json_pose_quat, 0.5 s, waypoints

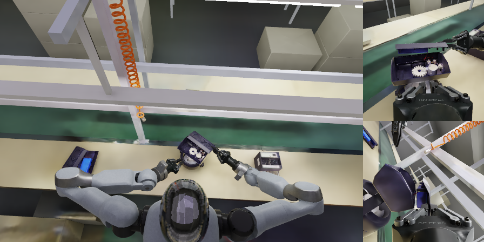R 461 -168 208, 58 81 5, 41 -34 85, 5. L 363 5 219, 59 -58 -56, -70 -71 0, 12. Camera -87 14 1412, 52 1 -86, 5 -100 2
{"right": {"position": [0.461, -0.168, 0.208], "rotation": [0.022, 0.382, 0.573, 0.724], "gripper": 0.005}, "left": {"position": [0.363, 0.005, 0.219], "rotation": [0.176, 0.819, -0.334, 0.432], "gripper": 0.012}}

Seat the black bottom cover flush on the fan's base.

{"right": {"position": [0.431, -0.131, 0.224], "rotation": [0.163, 0.250, 0.682, 0.668], "gripper": 0.000}, "left": {"rotation": [0.175, 0.819, -0.334, 0.432]}}
